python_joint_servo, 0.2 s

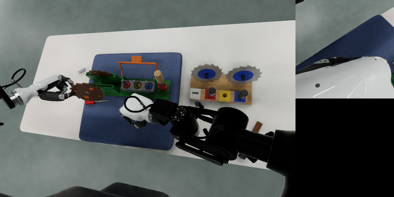R joints 69 -21 1 98 -86 9 -4, 273 58 161, -48 44 -76, 57 81 11, 0, tips -37 136 215, -32 151 203, -40 120 159, -60 125 150, -80 130 142. L joints -59 82 -5 -105 38 -14 2, 352 256 222, 2 -92 -40, 95 15 -28, 3, tips 36 135 218, 33 155 206, 41 123 159, 61 128 151, 82 135 145. Camera 228 -136 745, 22 23 -95, 14 -97 -20
right.servo_j([1.205, -0.366, 0.020, 1.709, -1.496, 0.149, -0.065])
right.gripper.move(0.000)
right.move_thumb(-0.037, 0.136, 0.215)
right.move_index(-0.032, 0.151, 0.203)
right.move_middle(-0.040, 0.120, 0.159)
right.move_ring(-0.060, 0.125, 0.150)
right.move_little(-0.080, 0.130, 0.142)
left.servo_j([-1.036, 1.439, -0.085, -1.832, 0.661, -0.242, 0.030])
left.gripper.move(0.003)
left.move_thumb(0.036, 0.135, 0.218)
left.move_index(0.033, 0.155, 0.206)
left.move_middle(0.041, 0.123, 0.159)
left.move_ring(0.061, 0.128, 0.151)
left.move_little(0.082, 0.135, 0.145)

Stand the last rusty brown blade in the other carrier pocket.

right.move_thumb(-0.036, 0.135, 0.216)
right.move_index(-0.032, 0.152, 0.203)
left.servo_j([-1.051, 1.400, -0.095, -1.776, 0.727, -0.261, 0.005])
left.gripper.move(0.000)
